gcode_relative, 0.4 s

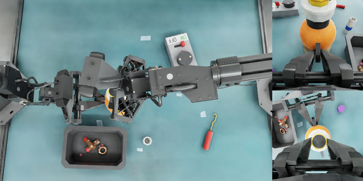R -29 75 176, 9 41 -91, 98 -21 1, 31. L -32 130 67, 0 -89 -45, -100 -2 4, 10. Camera -151 35 781, 20 -2 -98, 0 -100 2

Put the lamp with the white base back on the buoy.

T1 G91 G1 X-0.6 Y-0.8 Z-9.9 A0.2 B0.0 C-0.3 S0.0
T2 G91 G1 X0.0 Y0.0 Z0.0 A0.0 B0.0 C0.0 S0.0
